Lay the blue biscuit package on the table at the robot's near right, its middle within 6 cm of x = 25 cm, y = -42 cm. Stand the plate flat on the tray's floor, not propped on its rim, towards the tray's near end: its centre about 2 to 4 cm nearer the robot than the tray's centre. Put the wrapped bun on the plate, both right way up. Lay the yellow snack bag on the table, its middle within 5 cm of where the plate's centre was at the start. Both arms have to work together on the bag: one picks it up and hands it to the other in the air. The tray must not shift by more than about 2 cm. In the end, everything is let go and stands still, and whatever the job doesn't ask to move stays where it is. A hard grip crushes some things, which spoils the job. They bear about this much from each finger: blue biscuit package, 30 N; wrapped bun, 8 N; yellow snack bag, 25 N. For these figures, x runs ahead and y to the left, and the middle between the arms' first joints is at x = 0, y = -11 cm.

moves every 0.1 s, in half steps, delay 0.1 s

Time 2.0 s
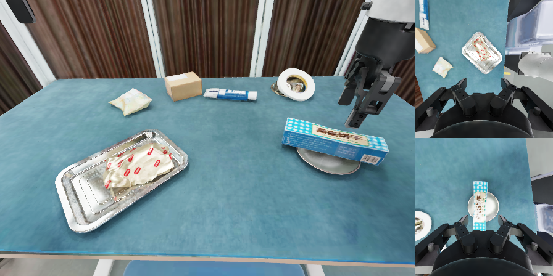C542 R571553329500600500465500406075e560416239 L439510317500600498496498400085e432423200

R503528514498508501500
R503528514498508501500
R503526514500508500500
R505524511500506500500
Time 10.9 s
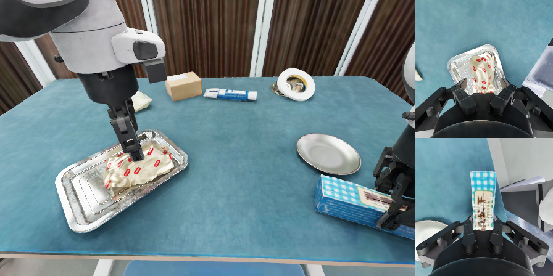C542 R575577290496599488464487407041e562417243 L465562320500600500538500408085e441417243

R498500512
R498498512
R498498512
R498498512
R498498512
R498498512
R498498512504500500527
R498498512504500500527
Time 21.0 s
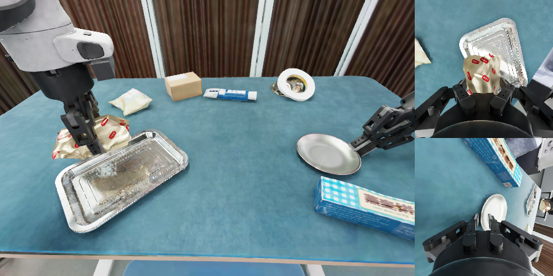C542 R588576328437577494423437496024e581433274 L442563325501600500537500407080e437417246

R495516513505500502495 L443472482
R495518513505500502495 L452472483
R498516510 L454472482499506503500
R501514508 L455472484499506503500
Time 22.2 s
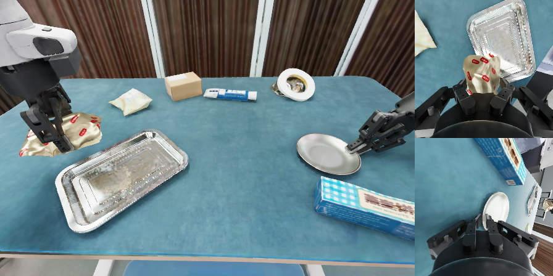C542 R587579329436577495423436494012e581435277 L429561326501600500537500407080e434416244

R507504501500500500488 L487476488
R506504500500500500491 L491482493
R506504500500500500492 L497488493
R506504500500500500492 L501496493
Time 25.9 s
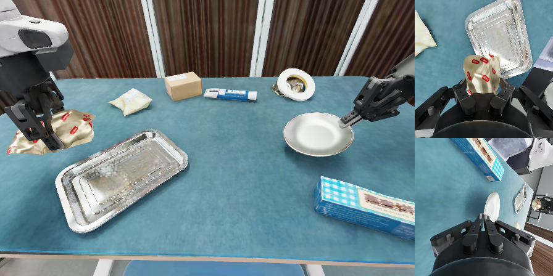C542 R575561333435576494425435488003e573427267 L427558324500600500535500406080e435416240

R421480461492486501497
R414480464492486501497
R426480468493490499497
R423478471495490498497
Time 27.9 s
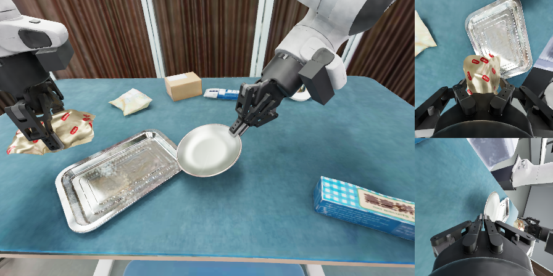C542 R514560326437570468437429468003e557425268 L427558324500600500535500406080e435416240

R425494496497492499497
R417494498496490500497
R430494499496492500497
R428494499497492499497
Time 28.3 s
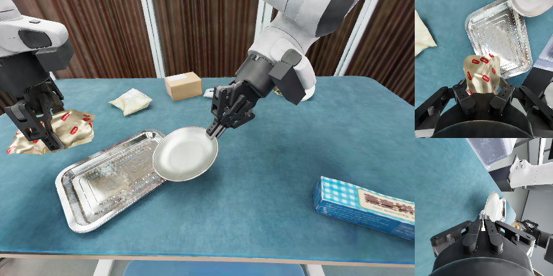C542 R502560324438570464440428464003e554426269 L427558324500600500535500406080e435416240

R425496501497492499497
R416494500497490499497
R431494500497492499497
R426494500497492499497
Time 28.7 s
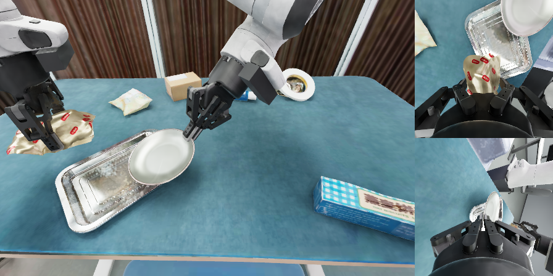C542 R490560324440569459443427461003e550428272 L427558324500600500535500406080e435416240

R423494502496492500497
R414494501496490500497
R430494503497492499497
R427500502497490499497
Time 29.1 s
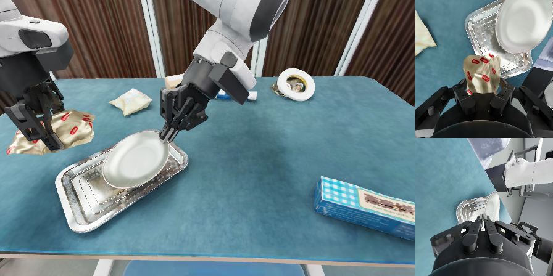C542 R478560323441568455447426458003e546431275 L427558324500600500535500406080e435416240

R425506503497488499497
R427508502497488499497
R441524505497490497497
R459538506498494496497
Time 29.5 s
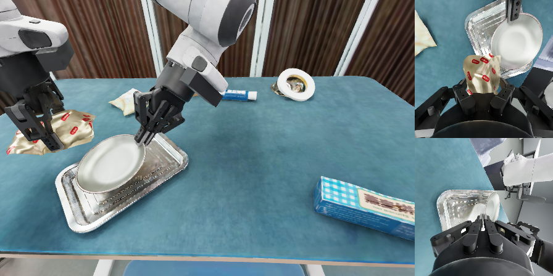C542 R466562322443566452451425456003e542435279 L427558324500600500535500406080e435416240

R482546508498498494497
R497546508
R503538507
R506520508
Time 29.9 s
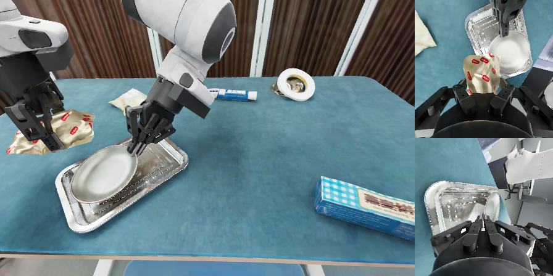C542 R461570322443566450451425456003e539440284 L427558324500600500535500406080e435416240

R506512508
R505506507
R505506507504496498497
R507508506504496498497
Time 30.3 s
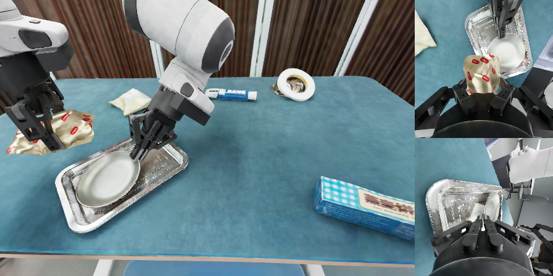C542 R461574322443566450450425457003e539443287 L428558324500600500535500406080e435416240

R507510506
R506514504
R506514504
R506514504
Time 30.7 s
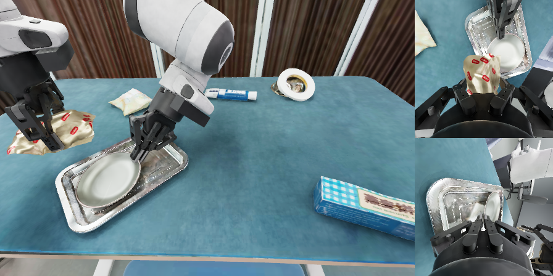C542 R461574322443566450451424457003e539444287 L428558324500600500535500406080e435416240

R508512503
R508512503
R508510503
R508510503
R508510503
R508510503
R508508503
R508508503503498497514
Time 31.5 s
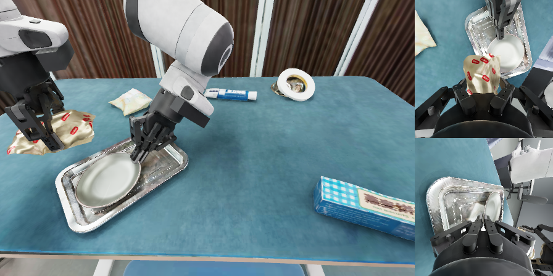C542 R461575322443565450451424457004e538444288 L428558324500600500535500406080e435416240

R508508503503498497513
R508508503503498497512
R507502501
R504494500
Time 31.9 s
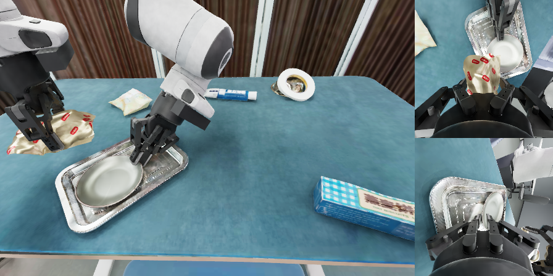C542 R461577323444566451450425456017e538445288 L428558324500600500535500406080e435416240

R504492500
R504492500
R505494502
R504494500
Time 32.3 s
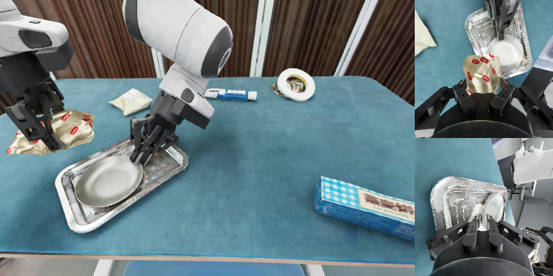C542 R462577323445567450451426455016e539445288 L428558324500600500535500406080e435416240

R502494499
R499494498
R498494496
R500494496
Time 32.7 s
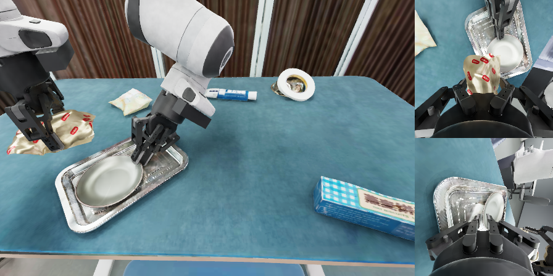C542 R462577323444567450450426455016e539445289 L428558324500600500535500406080e435416240

R501496497
R502496499
R502496499
R504496498
R503498497
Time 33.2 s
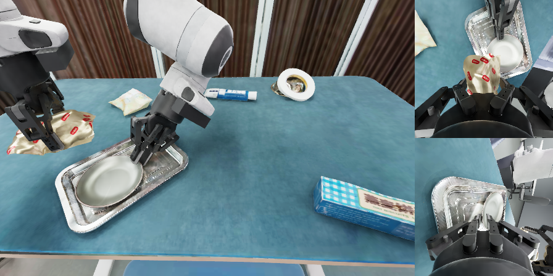C542 R462576323444567451450426455016e539445288 L428558324500600500535500406080e435416240

R503498497
R503500497
R503500497
R503500497
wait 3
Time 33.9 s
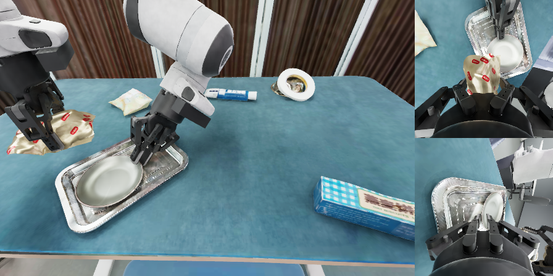C542 R462576323445567450450426455016e539444288 L428558324500600500535500407080e435416240

hold
R516480513
R530462526
R545444540500506500500
R552432552501514502500
R542444543501514502500
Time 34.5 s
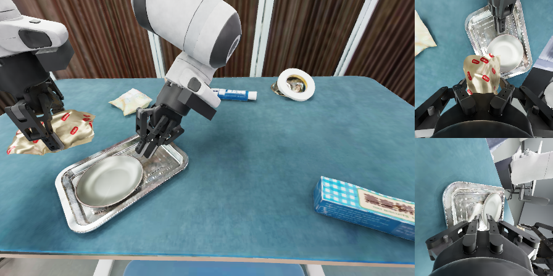C542 R466572326444567451450426456016e541442286 L428558324500600500535500407080e435416240

R544444538499520503540
R542446534498526505540
R544442538498532505540
R543444536499540507539 L523504488
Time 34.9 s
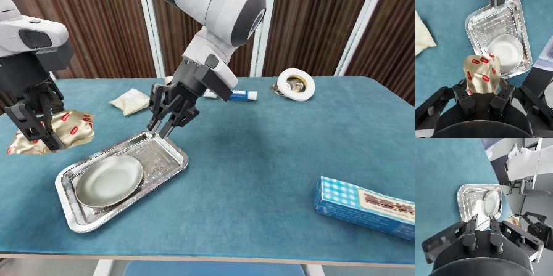C542 R474563334440567457446426461032e546437283 L428558324500600500535500407080e435416240

R540446533499548509530 L547508476499500503500
R538450530500554511522 L569514463
R539454532501556508514 L584518452
R543456532502556506505 L586520447500498504500
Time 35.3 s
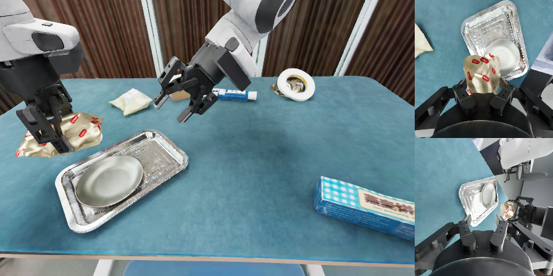C542 R480555339429564470442423475064e550432277 L434559322500600498535498406080e436416240

R547456535502558506500 L584518446502498506500
R549454536502558506500 L570526454505498507500
R552454537502558506500 L559532460507496506500
R554452536502558506500 L540542471506496504500
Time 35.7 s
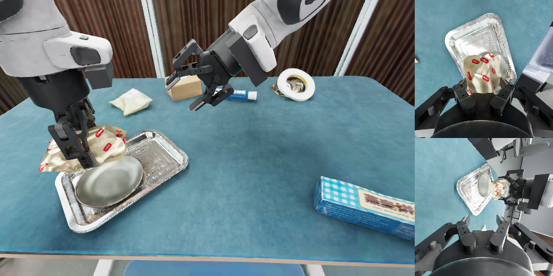C542 R487548344421561491440420491066e553426269 L447562315498600496534497406080e438416239

R555452538502558504500 L527548480505496502500
R555452538502558504500 L513558490
R554452536500558504500 L507564495
R540466524502544504500 L501552497
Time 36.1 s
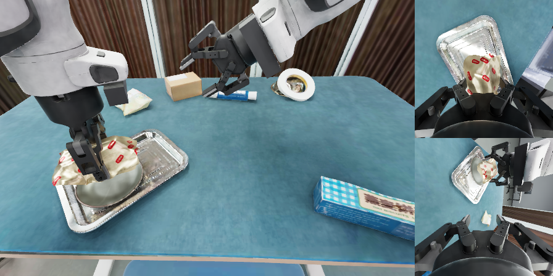C542 R495541350419558513443418507066e554422260 L451567312497600498536499407080e439416242

R537470522501540502500 L501550497
R535474522501538502500 L503546501
R536476524499538503500 L503544503
R527482519501528502500 L506536504
